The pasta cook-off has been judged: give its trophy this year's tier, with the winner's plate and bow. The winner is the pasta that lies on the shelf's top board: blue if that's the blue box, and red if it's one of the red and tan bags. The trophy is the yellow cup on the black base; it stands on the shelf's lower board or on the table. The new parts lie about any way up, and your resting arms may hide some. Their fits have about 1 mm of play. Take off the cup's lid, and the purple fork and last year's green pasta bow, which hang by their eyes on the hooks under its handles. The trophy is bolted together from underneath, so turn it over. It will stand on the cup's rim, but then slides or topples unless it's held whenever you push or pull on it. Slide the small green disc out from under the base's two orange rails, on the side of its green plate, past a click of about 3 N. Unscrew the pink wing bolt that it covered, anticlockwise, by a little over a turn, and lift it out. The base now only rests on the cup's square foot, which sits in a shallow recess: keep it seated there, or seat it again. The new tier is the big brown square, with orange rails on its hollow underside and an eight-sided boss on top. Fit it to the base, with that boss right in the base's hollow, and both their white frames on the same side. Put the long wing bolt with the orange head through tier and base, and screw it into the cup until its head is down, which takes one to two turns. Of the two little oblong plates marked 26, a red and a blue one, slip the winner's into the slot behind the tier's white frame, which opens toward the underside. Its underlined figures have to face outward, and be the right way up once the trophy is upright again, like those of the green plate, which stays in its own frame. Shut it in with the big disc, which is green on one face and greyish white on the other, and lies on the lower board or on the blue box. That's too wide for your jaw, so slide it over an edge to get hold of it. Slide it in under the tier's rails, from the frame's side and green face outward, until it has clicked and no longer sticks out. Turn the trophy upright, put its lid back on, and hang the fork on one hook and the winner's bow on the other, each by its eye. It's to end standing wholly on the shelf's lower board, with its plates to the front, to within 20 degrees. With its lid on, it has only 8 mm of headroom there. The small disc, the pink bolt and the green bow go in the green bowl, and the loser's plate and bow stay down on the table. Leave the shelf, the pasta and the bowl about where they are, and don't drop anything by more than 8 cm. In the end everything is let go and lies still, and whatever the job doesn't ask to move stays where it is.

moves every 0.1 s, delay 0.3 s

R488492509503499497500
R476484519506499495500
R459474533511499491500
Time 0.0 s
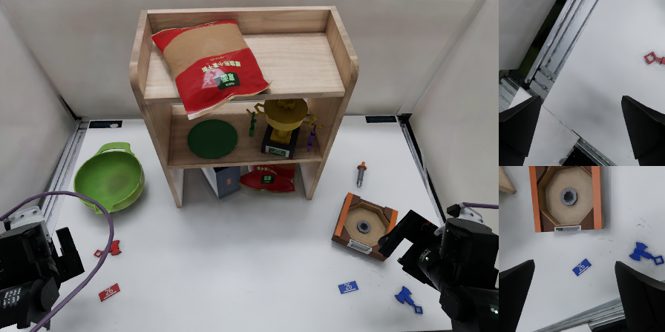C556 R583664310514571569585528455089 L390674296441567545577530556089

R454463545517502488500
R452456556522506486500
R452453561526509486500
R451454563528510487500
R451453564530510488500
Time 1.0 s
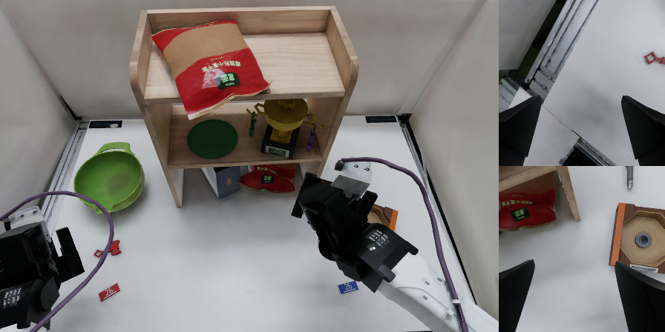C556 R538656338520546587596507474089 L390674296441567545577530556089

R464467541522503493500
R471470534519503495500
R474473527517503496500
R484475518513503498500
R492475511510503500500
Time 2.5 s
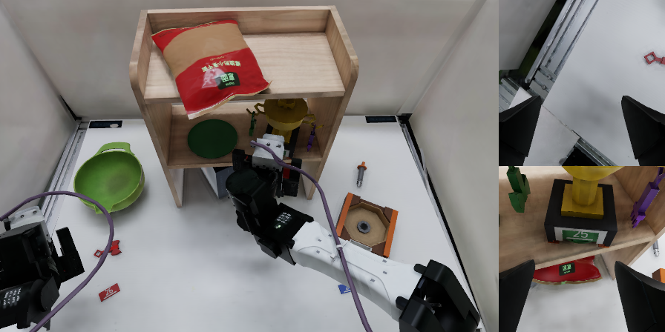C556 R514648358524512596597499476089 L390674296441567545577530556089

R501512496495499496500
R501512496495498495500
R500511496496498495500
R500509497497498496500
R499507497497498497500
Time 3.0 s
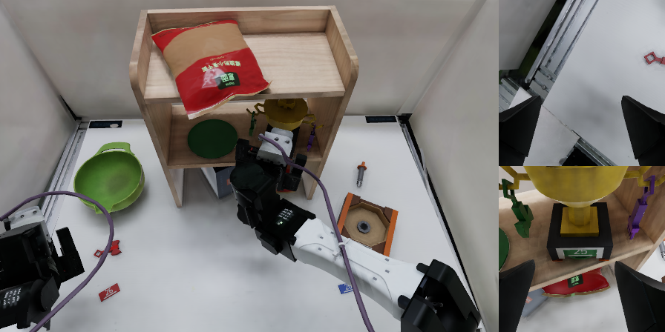C556 R515646359526510596596503474089 L390674296441567545577530556089

R499504498498499498500
R498501499
R498499499
R498498500
R499498500
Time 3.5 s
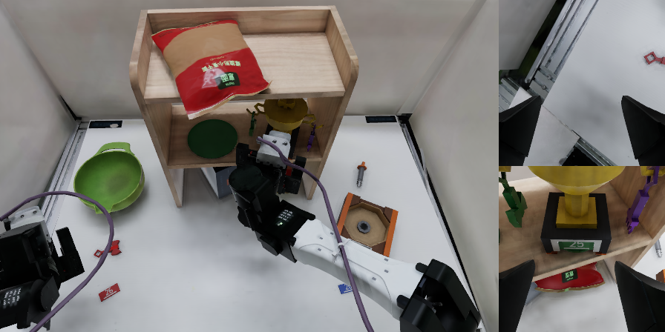C556 R515649358526513596597499474089 L390674296441567545577530556089

R499498500
R499498500
R500498501
R500498501
R500498501
R499498500
R501498503
R502498506
R503498508
R502498510502499501500
R504498512
R505499514
R504502514
R503504514
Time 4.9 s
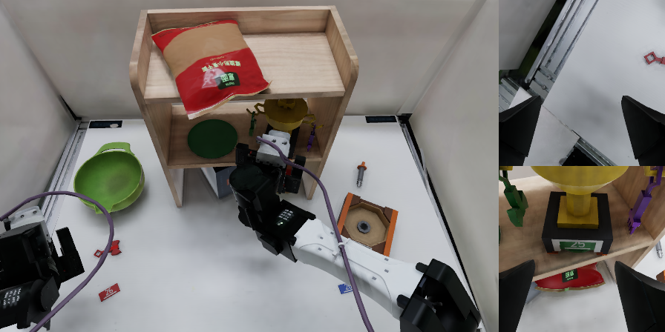C556 R515648359524512596597499475089 L390674296441567545577530556089

R502506514
R502505514
R503502515
R503500515
R502498515
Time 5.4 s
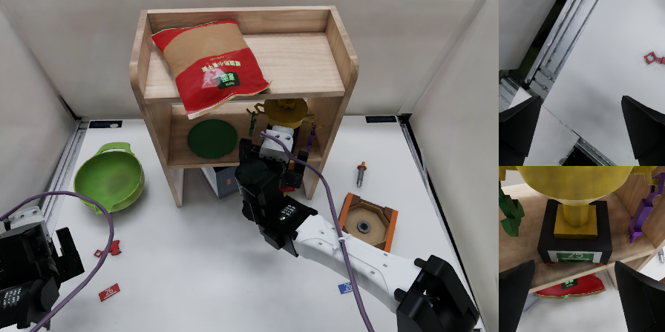C556 R517650363524512596597499476089 L390674296441567545577530556089

R502498515
R501498515
R502499515
R502498514
R501498511
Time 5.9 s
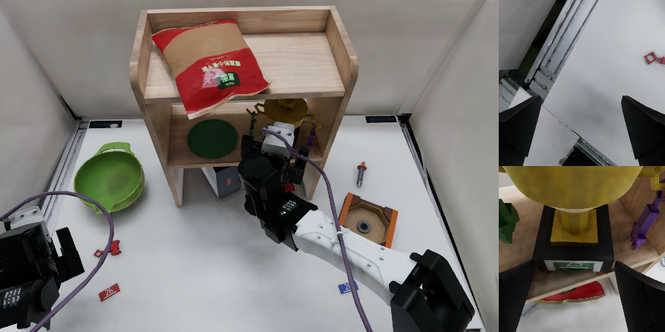C556 R518650366524512596597499476089 L390674296441567545577530556089

R500497508
R499497507
R500497506
R500498506
R501499504
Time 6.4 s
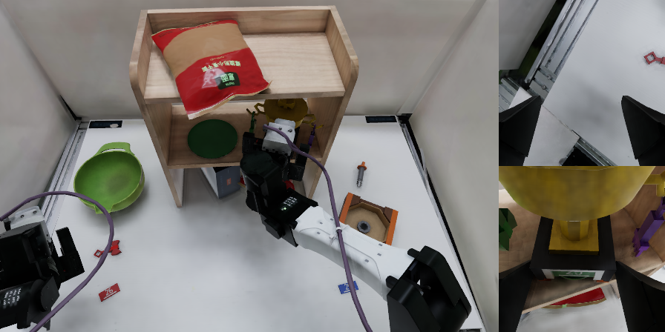C556 R518651368524512596597499476089 L390674296441567545577530556089

R501499502
hold
hold
R500500499500500500460
R500500499500500500460
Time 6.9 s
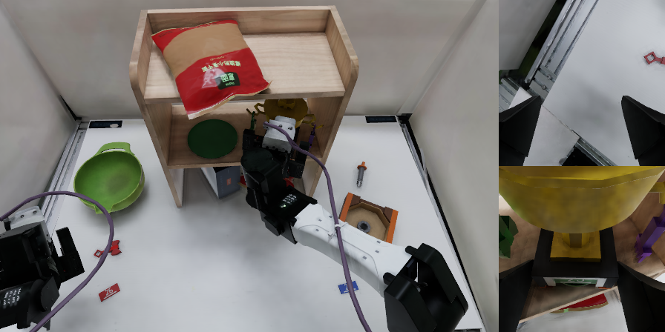C556 R518650370525512596597500475089 L390674296441567545577530556089

R499500499500500500460
R499500499500500500460
R499500500500500500460
R499500500500500500460
hold
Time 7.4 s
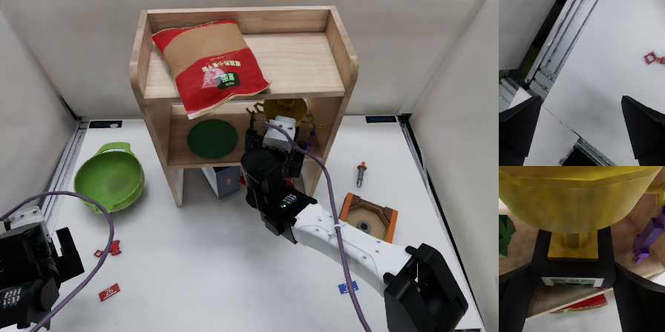C556 R518650370525512596597500475078 L390674296441567545577530556089

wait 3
R499495499
R499491498
R497489491
R496487485
R495486476
R493484467
R493483460
R495481456
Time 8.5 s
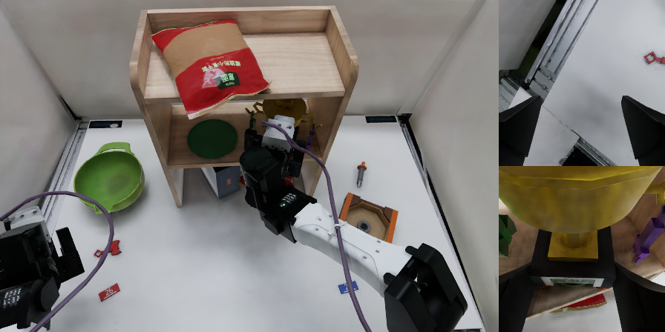C556 R518650369525512596597498475078 L390674296441567545577530556089

R500480454502503503490
R504479453503505504490
R505478450504506504490
R506477448505507505490
R506487451505506505490
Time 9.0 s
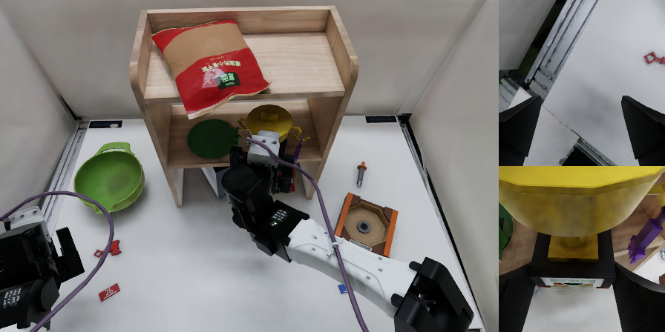C556 R510649355520515597598494480078 L390674296441567545577530556089

R507498455505505505490
R509517464504503504490
R508530472504501503490
R506535477505499504490
R502532480506498507490
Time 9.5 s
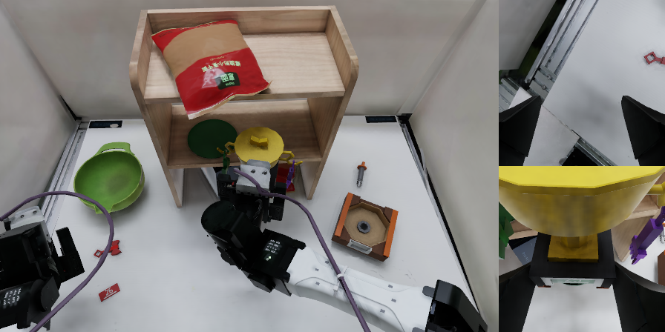C556 R505651338517515597599495484078 L390674296441567545577530556089

R497529482507497509490
R493529482507496510490
R490535482506496508490
R490541483505495507490
R490543483504495506490
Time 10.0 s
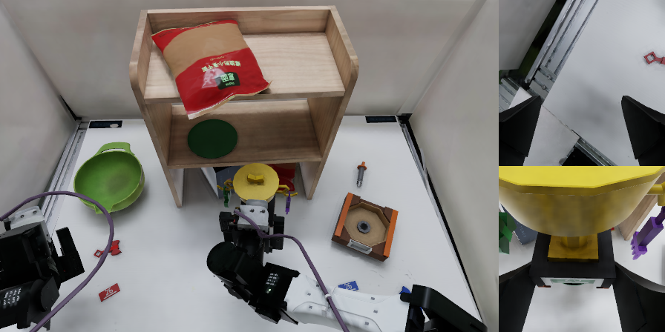C556 R505670330510515598599493491078 L390674296441567545577530556089

R491541483504494507490
R491537484504494508490
R490534484504494508490
R493526489504496508490
R495520493504498508490
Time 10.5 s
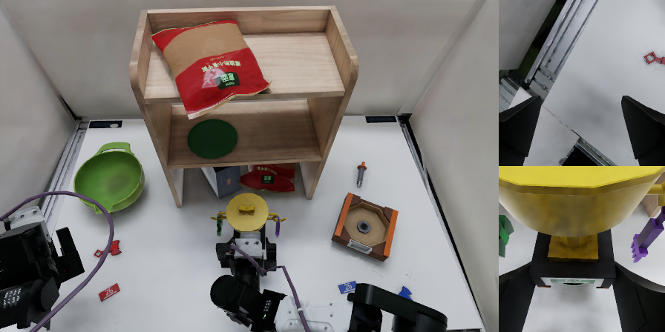C556 R501691323501515599600492501078 L390674296441567545577530556089

R499512497504500508490
R501508499504502508490
R503505499503502506490
R505502499503502505490
R506503499502502503490
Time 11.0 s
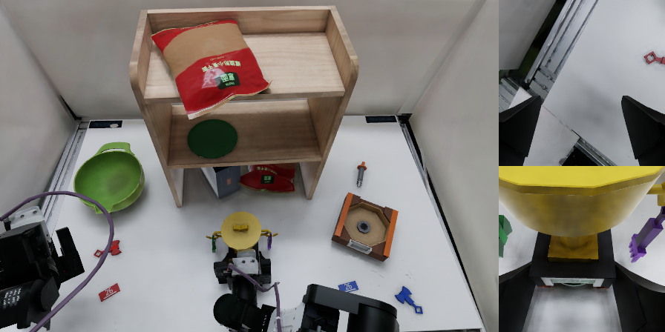C556 R498704320495514599600495506078 L390674296441567545577530556089

R507505498502502502490
R508505498
R508505497
R508505497
R508505497
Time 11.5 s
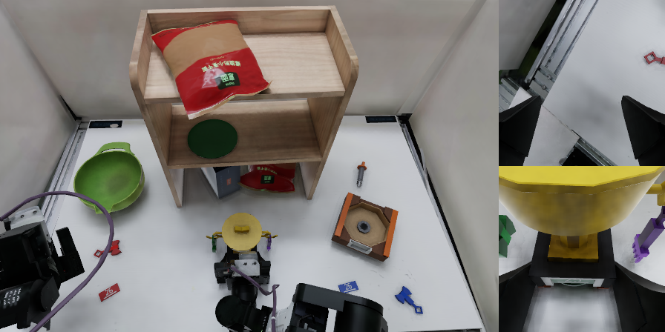C556 R497704321495511599600500505078 L390674296441567545577530556089

R508505497
R508505497
R508505497
R508505497
R507505498
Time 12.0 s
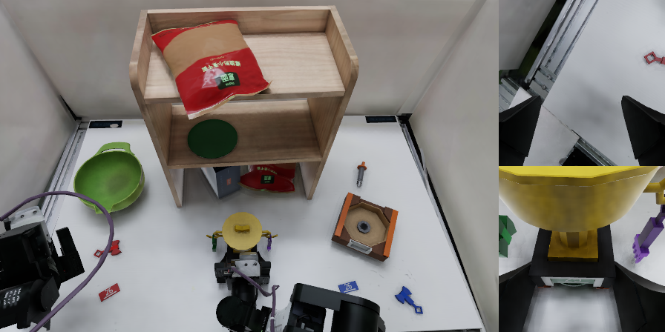C556 R497704321495511599600500505078 L390674296441567545577530556089

R506505498499501497490
R506505498499501496490
R505505498498501496490
R505505499499501496490
R505505499499501496490
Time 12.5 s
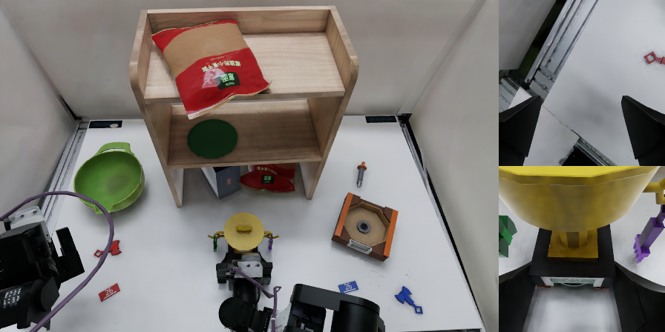C556 R498704320495510599600503505078 L390674296441567545577530556089

R504504499499500496490
R504504499499500497490
R504504499499500497490
R503504499499500497490
R503504500499500497490
R503504500499500497490
R503504500499500497490
R503504500499500497490
R503504500499500497490
R503504500499500497490
R503504500499500497490
R503503500499500497490
R503501500499500497490
R503501500499500497490
R503501500499500497490
R502501500
R502501500
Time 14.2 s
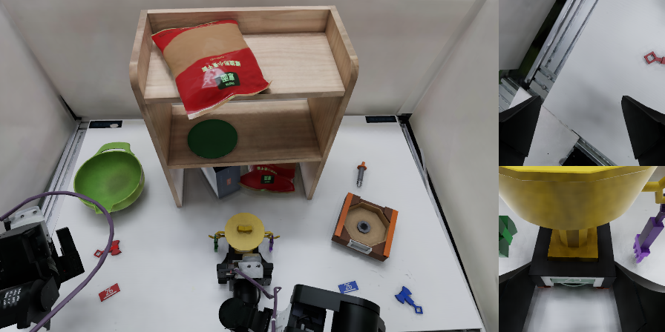C556 R498704320496510599600502504078 L390674296441567545577530556089

R502501500
R502501501
R502501501
R502501501
hold
R502501500
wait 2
R502501501
R502501500499500499514 L517504503503505499460
R502501501499500499511 L535508507506510498460
R502500496499500498511 L558515511510516496460
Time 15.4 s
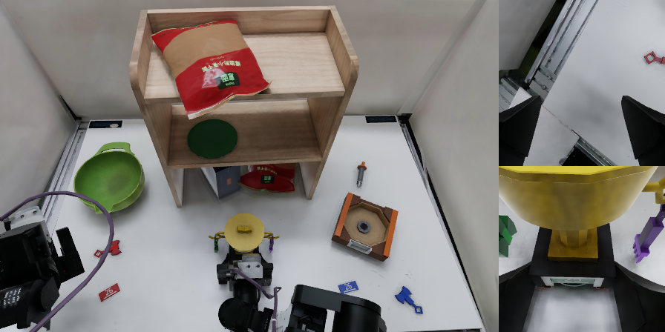C556 R498704320496510599600501504078 L390674296441567545577530556089

R497492493 L570516511513517495479
R496490486 L575518511515516493483
R496488482 L576519512516515493493
R496484475 L574519513517513492500
R496480470500498500500 L574514518520512491500
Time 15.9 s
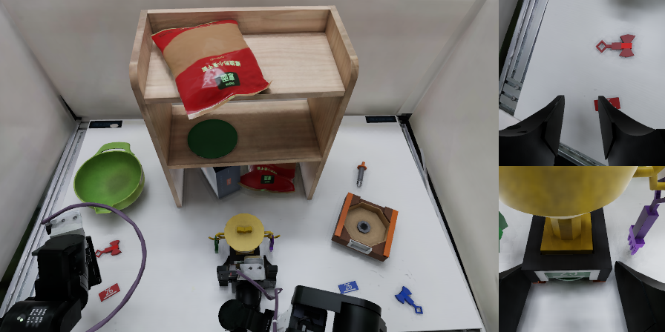C556 R500706318498512599600499503089 L414679301461564566592521533030

R503471476496495496500 L576511523522511490500
R510462485492492494500 L579510525523512489500
R518457497486488489500 L579507526523513487500
R521460504481483485500 L580502527523513485500
R523472507475475479500 L575495527523512484500
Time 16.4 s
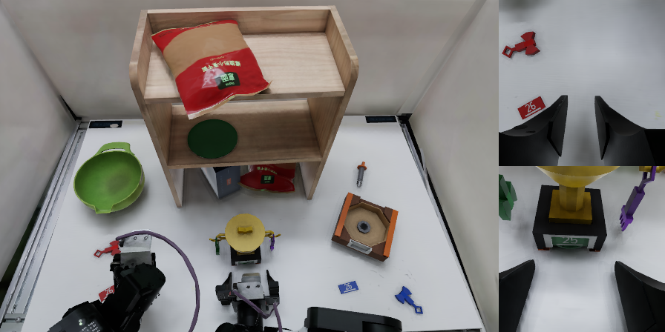C556 R503702307494515599599488508089 L445691304488557582599513505030

R526484507471468474500 L571492526521512485500
R525494503469460474500 L560488522519511486500
R522498500468454476500 L552484520518510487500
R515500496469446484500 L536481515514506488500
R508497494470441492500 L522482510510503491500
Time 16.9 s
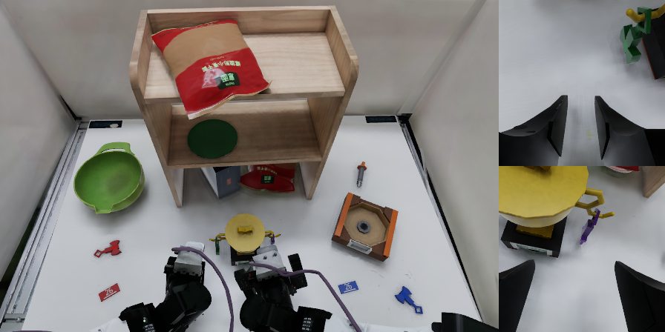C556 R518689312484543589592473530089 L470700310509544589599507486030

R496489495475435507500 L511484506507501493500
R487481497480431520500 L506488504505501496500
R477476503489432534500 L504492502504500498500
R472473511497434544500 L502494501
R465472522506440553500 L501496501
